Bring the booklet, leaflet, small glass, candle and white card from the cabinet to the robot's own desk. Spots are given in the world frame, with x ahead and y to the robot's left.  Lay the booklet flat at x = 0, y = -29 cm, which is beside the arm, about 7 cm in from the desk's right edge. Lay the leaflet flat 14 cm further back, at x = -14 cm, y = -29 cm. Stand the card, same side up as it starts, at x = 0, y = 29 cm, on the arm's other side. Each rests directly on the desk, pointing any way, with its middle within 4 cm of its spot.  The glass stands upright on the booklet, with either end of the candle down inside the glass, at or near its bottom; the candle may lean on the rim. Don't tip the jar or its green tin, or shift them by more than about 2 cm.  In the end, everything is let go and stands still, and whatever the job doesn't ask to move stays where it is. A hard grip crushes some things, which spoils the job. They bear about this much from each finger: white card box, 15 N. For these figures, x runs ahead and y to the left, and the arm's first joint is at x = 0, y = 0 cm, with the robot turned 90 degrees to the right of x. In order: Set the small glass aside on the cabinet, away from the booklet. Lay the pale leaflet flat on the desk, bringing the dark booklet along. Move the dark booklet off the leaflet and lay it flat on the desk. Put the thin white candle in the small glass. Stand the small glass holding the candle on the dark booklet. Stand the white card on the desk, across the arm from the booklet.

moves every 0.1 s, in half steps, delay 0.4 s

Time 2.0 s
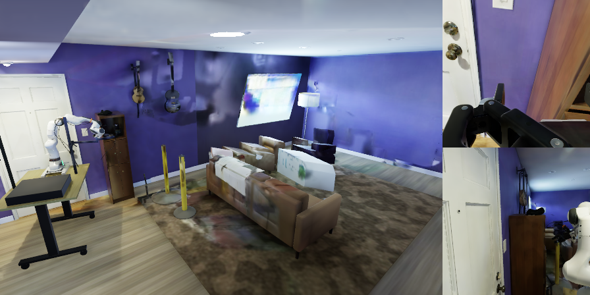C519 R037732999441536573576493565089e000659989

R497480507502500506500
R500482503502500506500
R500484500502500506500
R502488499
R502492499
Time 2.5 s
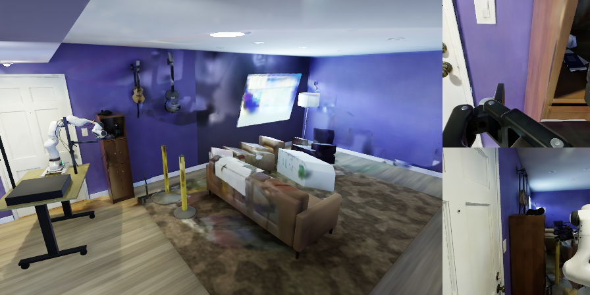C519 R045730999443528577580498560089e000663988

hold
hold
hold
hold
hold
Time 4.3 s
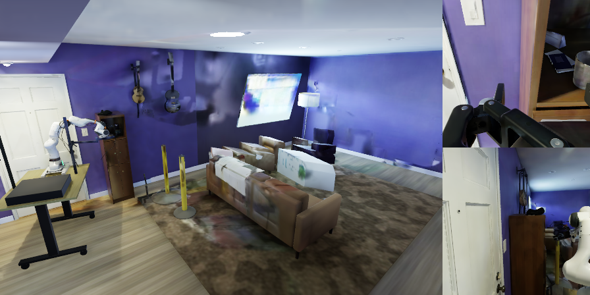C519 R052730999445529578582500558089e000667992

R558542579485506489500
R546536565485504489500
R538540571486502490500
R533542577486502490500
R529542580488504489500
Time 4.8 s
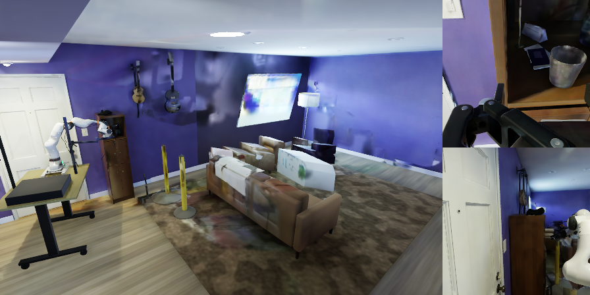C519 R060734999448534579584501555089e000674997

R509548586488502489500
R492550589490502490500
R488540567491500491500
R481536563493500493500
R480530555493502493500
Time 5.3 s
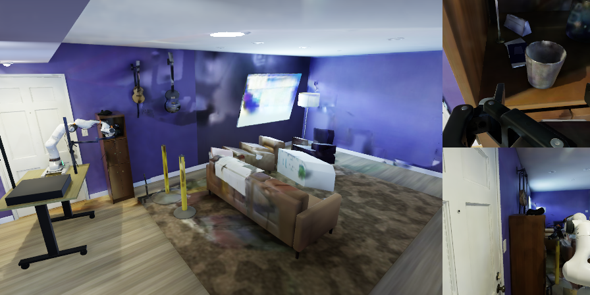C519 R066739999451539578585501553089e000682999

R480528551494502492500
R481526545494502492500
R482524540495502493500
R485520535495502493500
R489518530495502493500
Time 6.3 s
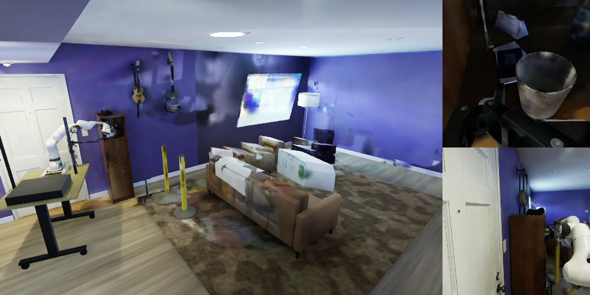C519 R058746999451541577585501553089e000688999

R497512520497502495500
R500510517495502493500
R502510513495502493500
R502510510495502493500
R502512510495502493500
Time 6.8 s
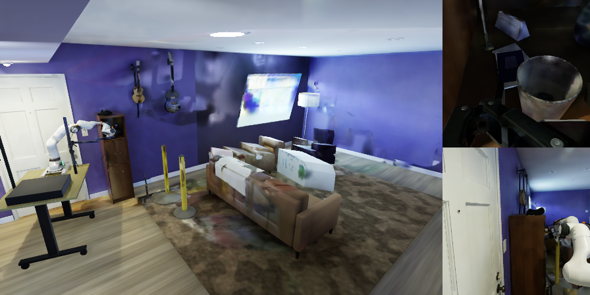C519 R056747999451541577584501554089e000688999

R501514509495502493500
R500512507497502495500
R500510503
R500508500
R501504494
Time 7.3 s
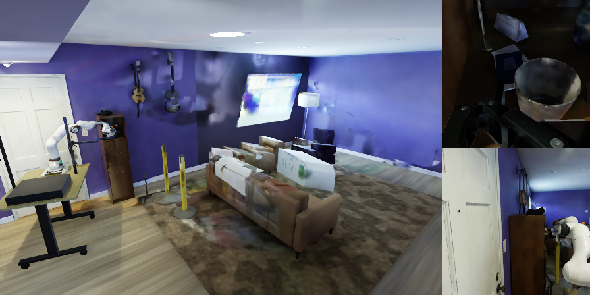C519 R056747999452542577585501553089e000688999

R501502494
R499500496
hold
hold
hold
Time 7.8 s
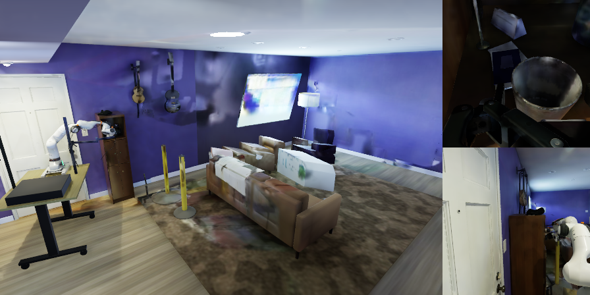C519 R056748999453544577585500552089e000688999

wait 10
R499498498500500500466
R499498498500500500466
R499498498500500500470
R500498500500500500481
R500500500500500500489
R500500500500500500489
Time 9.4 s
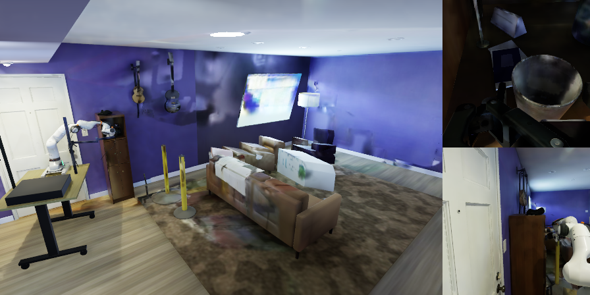C519 R056748999453544577585500552080e000688999

R500500500500500500489
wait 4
R503486500500506500490
R506472501500510500490
R509468506500514500490
R510468508501516502490
R516474513501516502490
R524482517502518503490
R549488531502526503490
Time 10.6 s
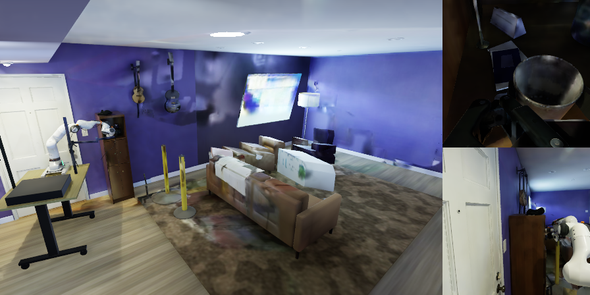C519 R057747999454545577586499551066e000687999

R570492544503532505490
R571494545503532505490
R580496554503534505490
R585498558503534505490
R586498559503532505490
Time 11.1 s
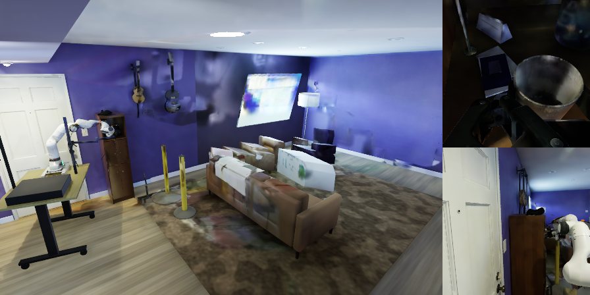C519 R061744999463546581591498542066e000684999

R566500549505522504490
R561502545505520504490
R556502541505518504490
R550502536505516504490
R540502533504512502490
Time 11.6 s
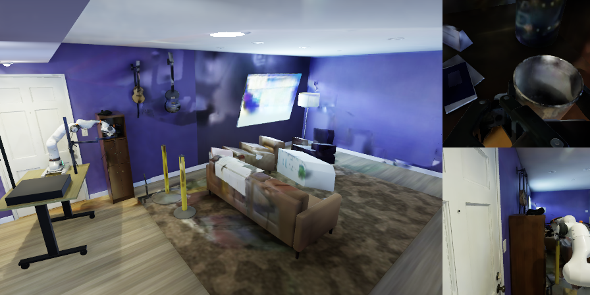C519 R072743999479546586597499525066e000687999

R534506530504510502490
R530510528504508502490
R527516525505508504490
R523514523505506504490
R519516521505506504490
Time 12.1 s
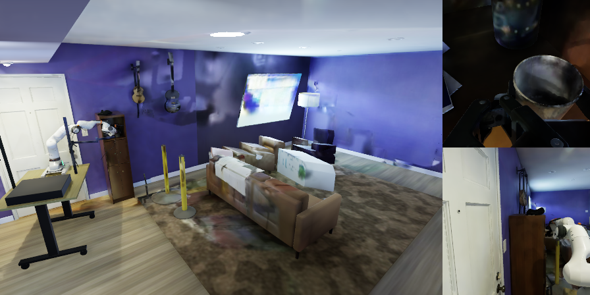C519 R078744999485546587599499517066e000692999

R518514519506506501490
R517516520506504501490
R515512518506504501490
R515508518506504501490
R515504518506504501490
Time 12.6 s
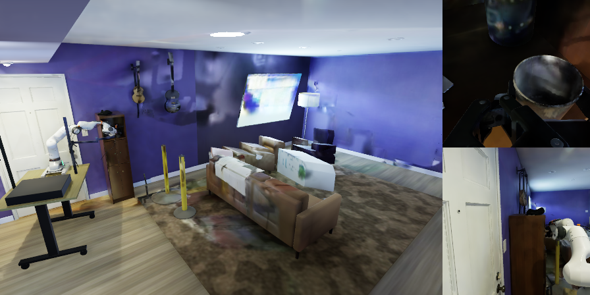C519 R080746999487546588599500515066e000694999

R514502517506502501490
R514502517506502501490
R514502517506502501490
R513502515
R511502512
R506502508
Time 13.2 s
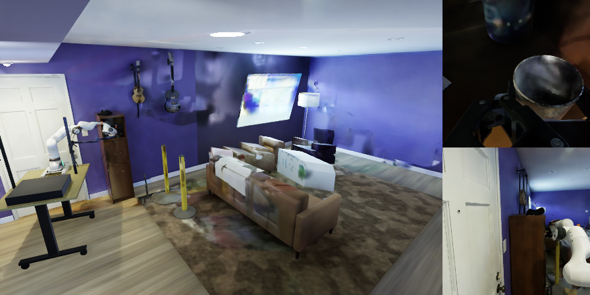C519 R080748999487546588599500514066e000695999

R502502503
hold
R499502496
R497502495
R497502495
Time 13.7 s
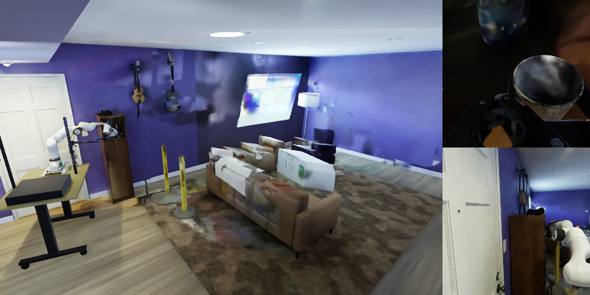C519 R082748999488544589599500513066e000698999

R497502495
R497502495
R497502495
R497502495
R497502495
R497502495
R498502497
R498502497500500500523
R498502497500500500523
R498502497500500500522
R497494500502500499512
R498488501
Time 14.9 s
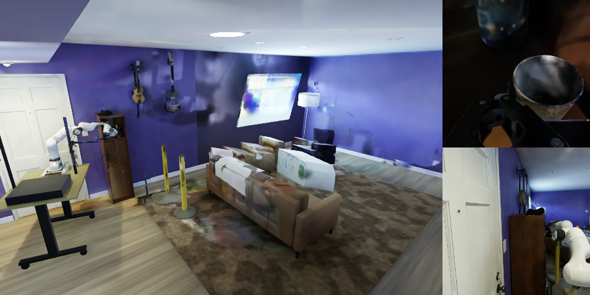C519 R082748999488544589599500513066e000699999

R500486503
R500486503
R498488501
R498492501
hold
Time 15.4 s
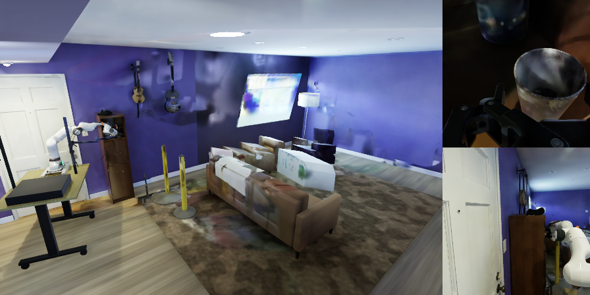C519 R082750999488545589599501513089e000699999

hold
hold
R506490471
R510476444
R512464420
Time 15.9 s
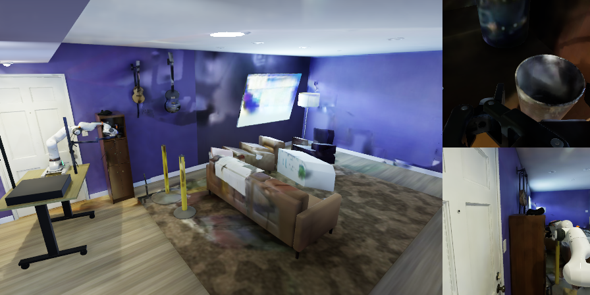C519 R082748999488544589599500514089e000698999

R502462420498496501500
R486466429498492501500
R470478448498486501500
R458488461498482501500
R436496472496470501500
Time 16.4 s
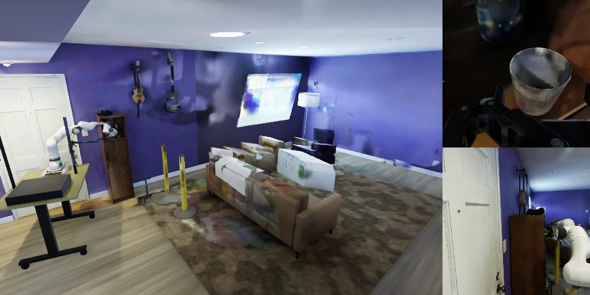C519 R084746999489544589599499513089e000694999

R420500473496460501500
R408504474494452499500
R406504474494448499500
R433506478496462498500
R437510491495464496500
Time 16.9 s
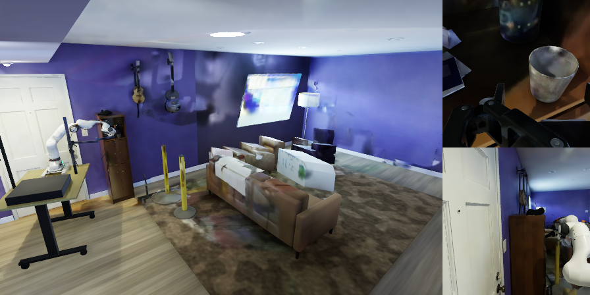C519 R078741999479543588597500524089e000686999

R434514500495460496500
R442514504495464496500
R450524523495468496500
R454538539495472496500
R450550555494470495500
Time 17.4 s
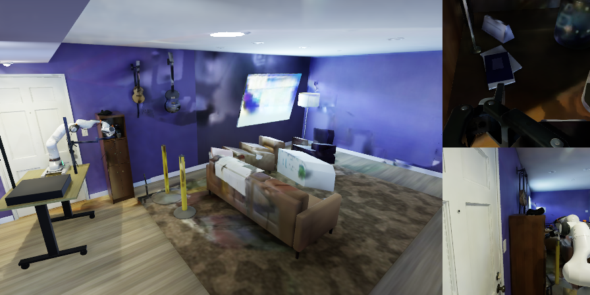C519 R061741999456543579587500549089e000686999

R469546546494478495500
R472548551494480495500
R477546548494482495500
R479544547494482495500
R482544544492486496500
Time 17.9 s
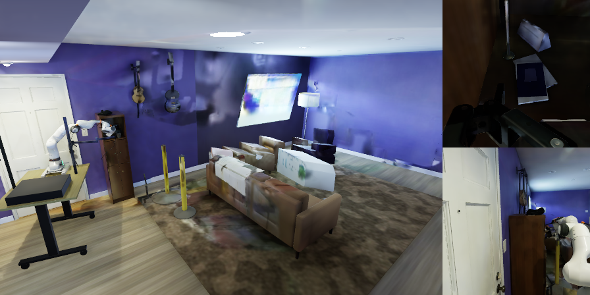C519 R047743999441543568576500565089e000689999

R493538535492490496500
R500540527490492497500
R502538520492494499500
R504538517492496499500
R506534513492498499500
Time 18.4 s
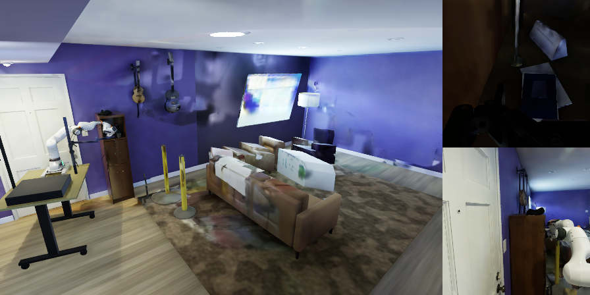C519 R039748999435544562568498573089e000698999

R507536510490498497500
R507536507490498497500
R507536507490500497500
R505540507490500497500
R506538505490500497500
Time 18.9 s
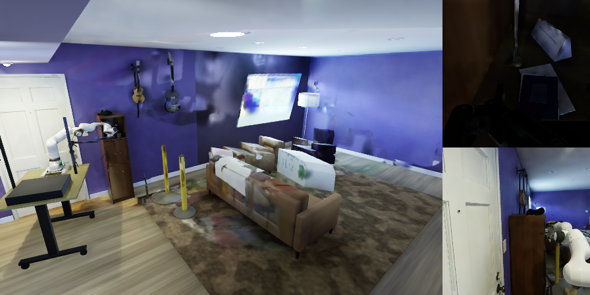C519 R037751999433544560566498575089e000704999

R507532507490500497500
R509528506492500496500
R511526505492500496500
R511524505492500496500
R511524505492500496500
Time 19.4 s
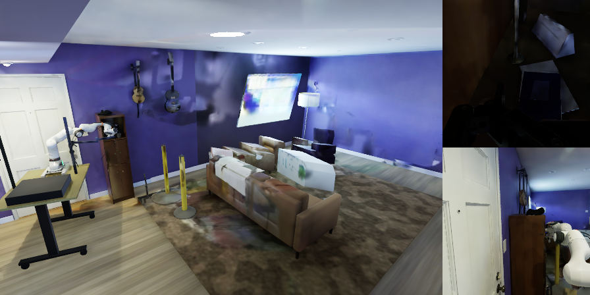C519 R037754999432544559565498576089e000706999

R511516505493500497500
R510504508
R511492505
R510494503
R511494502
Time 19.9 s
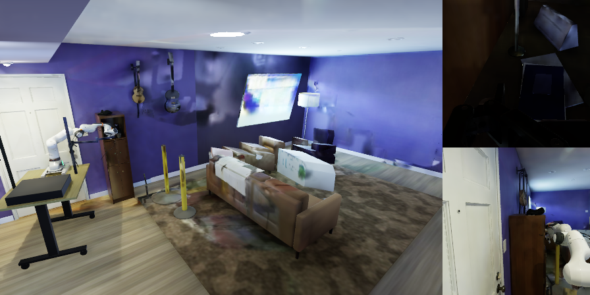C519 R037757999432545558565500576089e000707999

R508494501
R507494500e497494500
R504492499
R502492499
R499492498e498488497
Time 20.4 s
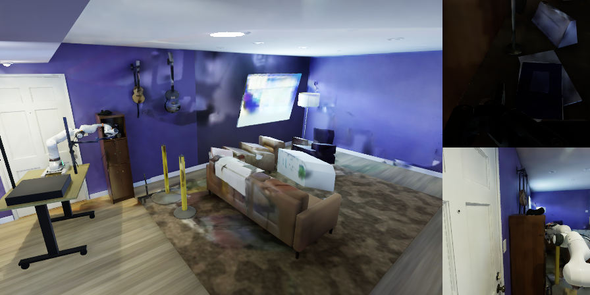C519 R037758999432546558565501576089e000710999

R497494500
R497496500
R497496500
R497496500
hold
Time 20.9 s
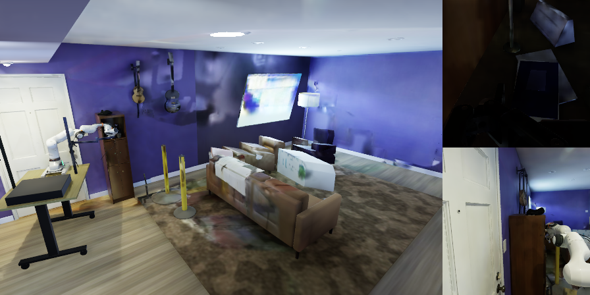C519 R038757999433547557565500576089e000711999

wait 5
R497498500500500500460
R499498498500500500460
R499498498500500500460
R499500498500500500466
R499500498500500500476
R500502500500500500487
R502502499500502500490
R502502499502502499490e499494498
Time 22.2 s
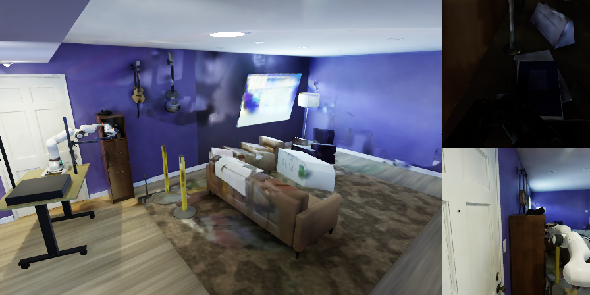C519 R038757999433547557565500576059e000711999

R503502500502502499490
R506504501
R506504501
R506502501
R506502501
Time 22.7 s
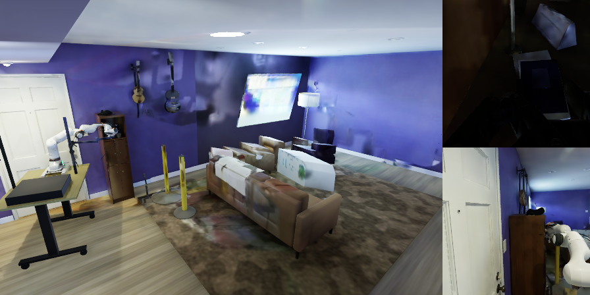C519 R037757999433546557565501576051e000710999

R504488499
R504474499
R505470497
R507468495
R509472489
